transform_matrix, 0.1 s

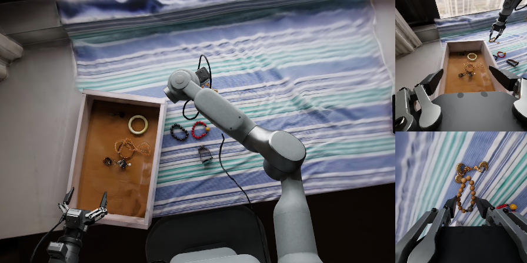R 600 -49 60, 9 -7 -99, -88 -48 -4, 45. L 298 326 243, 77 -23 -59, -27 -96 1, 100. Camera 337 -35 1328, 8 -1 -100, -15 -99 0
right matrix: 0.476 -0.875 0.086 0.600 -0.874 -0.482 -0.069 -0.049 0.101 -0.042 -0.994 0.060; gripper: 0.045
left matrix: 0.570 -0.275 0.775 0.298 -0.155 -0.962 -0.227 0.326 0.807 0.009 -0.590 0.243; gripper: 0.100

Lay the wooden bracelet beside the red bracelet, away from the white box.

right matrix: 0.474 -0.876 0.089 0.601 -0.875 -0.480 -0.068 -0.049 0.102 -0.046 -0.994 0.062; gripper: 0.000
